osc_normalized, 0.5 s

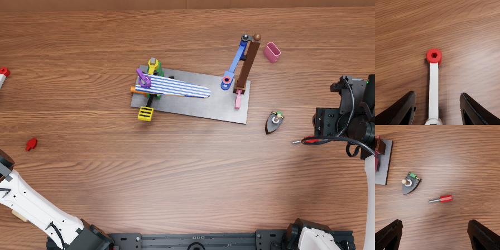R 269 -307 222, 45 -4 -89, -5 -100 2, 69. L 457 608 60, 69 -20 -70, -29 -96 -1, 44. Camera 27 32 912, 33 -1 -95, -2 -100 0

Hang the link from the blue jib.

[-0.003, -0.019, -0.002, 0.015, 0.034, -0.035, -0.47, 0.005, 0.003, 0.001, 0.000, 0.000, 0.000, 0.06]
